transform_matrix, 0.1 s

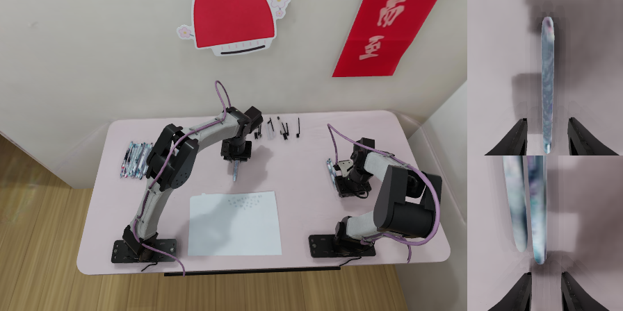R 178 -365 20, -3 -2 -100, 10 -99 1, 22. L 313 13 40, -1 1 -100, -12 -99 -1, 30. Camera -160 25 934, 48 0 -88, -2 -100 -1
right matrix: 0.994 0.105 -0.031 0.178 0.104 -0.994 -0.018 -0.365 -0.033 0.014 -0.999 0.020; gripper: 0.022
left matrix: 0.992 -0.125 -0.006 0.313 -0.125 -0.992 0.008 0.013 -0.007 -0.008 -1.000 0.040; gripper: 0.030

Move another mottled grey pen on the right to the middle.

right matrix: 0.994 0.105 -0.021 0.180 0.104 -0.994 -0.010 -0.364 -0.022 0.008 -1.000 0.012
left matrix: 0.992 -0.126 -0.005 0.313 -0.126 -0.992 0.009 0.013 -0.006 -0.009 -1.000 0.040
